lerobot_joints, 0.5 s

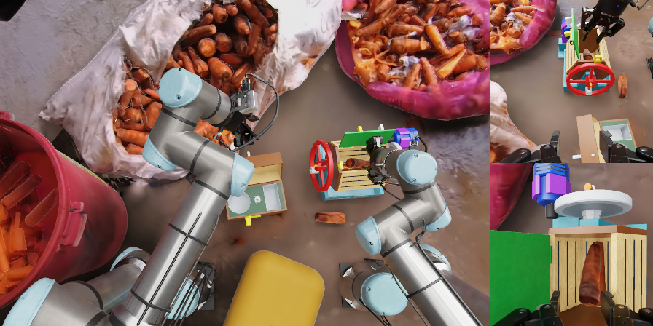R joints -63 -64 -131 -58 82 -67, 399 -279 225, 31 1 -95, -95 -6 -31, 49. L joints 61 -99 98 -106 -115 -127, 441 74 396, 3 -50 -86, -100 -7 0, 48. Camera 136 112 1256, 24 -1 -97, -2 -100 1
{"right_j1.pos": -62.7, "right_j2.pos": -63.6, "right_j3.pos": -131.4, "right_j4.pos": -58.2, "right_j5.pos": 82.4, "right_j6.pos": -67.0, "right_grip.pos": 56, "left_j1.pos": 60.8, "left_j2.pos": -99.0, "left_j3.pos": 98.0, "left_j4.pos": -106.5, "left_j5.pos": -114.9, "left_j6.pos": -126.7, "left_grip.pos": 55}

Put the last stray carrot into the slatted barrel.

{"right_j1.pos": -56.6, "right_j2.pos": -55.7, "right_j3.pos": -126.9, "right_j4.pos": -74.0, "right_j5.pos": 82.1, "right_j6.pos": -60.1, "right_grip.pos": 55, "left_j1.pos": 60.8, "left_j2.pos": -99.0, "left_j3.pos": 98.0, "left_j4.pos": -106.5, "left_j5.pos": -114.9, "left_j6.pos": -126.7, "left_grip.pos": 55}
